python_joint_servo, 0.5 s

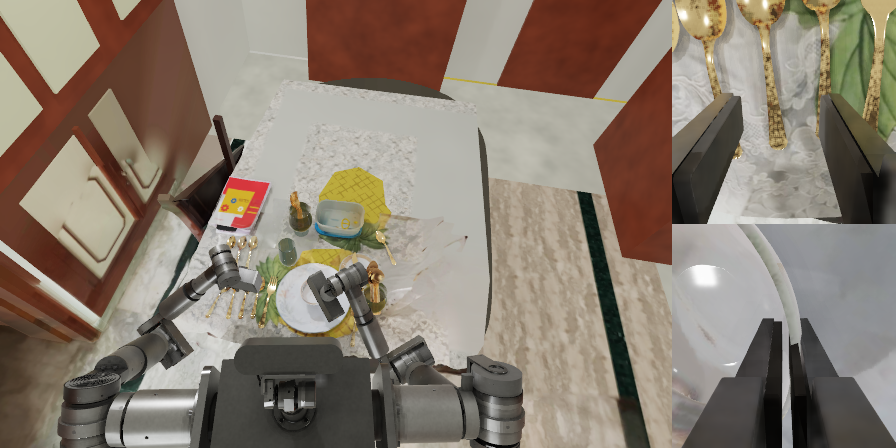R joints 127 -105 -114 -89 3 113 90, 403 -42 62, 24 13 -96, -83 -48 -28, 2. L joints -120 -87 143 -114 -27 123 -53, 431 217 104, 9 -2 -100, -24 -97 0, 28. Camera -110 -49 1316, 55 -4 -83, -2 -100 3
right.servo_j([2.217, -1.837, -1.986, -1.558, 0.058, 1.969, 1.569])
right.gripper.move(0.002)
left.servo_j([-2.095, -1.526, 2.501, -1.988, -0.467, 2.155, -0.917])
left.gripper.move(0.028)

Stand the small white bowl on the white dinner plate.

right.servo_j([2.211, -1.787, -2.057, -1.538, 0.129, 1.924, 1.647])
right.gripper.move(0.000)
left.gripper.move(0.027)
